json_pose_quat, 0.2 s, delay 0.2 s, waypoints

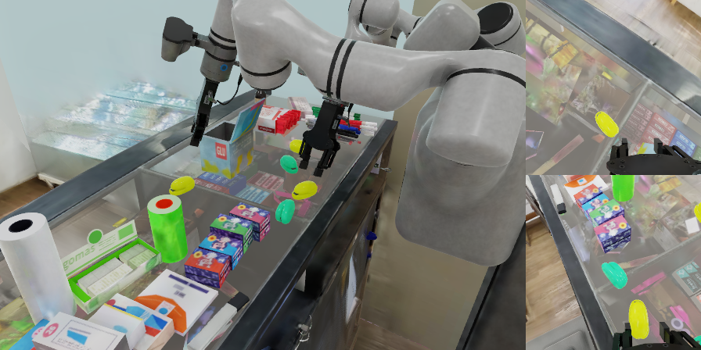R 267 15 61, 12 42 -90, 89 -44 -8, 41. L 496 102 119, 36 4 -93, 56 -81 18, 41. Camera 9 683 463, 42 -75 -51, -87 -49 0
{"right": {"position": [0.267, 0.015, 0.061], "rotation": [0.149, -0.832, -0.508, -0.165], "gripper": 0.041}, "left": {"position": [0.496, 0.102, 0.119], "rotation": [0.039, 0.934, 0.306, 0.182], "gripper": 0.041}}

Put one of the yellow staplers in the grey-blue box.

{"right": {"rotation": [0.149, -0.832, -0.509, -0.164], "gripper": 0.042}, "left": {"position": [0.497, 0.132, 0.100], "rotation": [0.054, 0.881, 0.444, 0.153], "gripper": 0.042}}
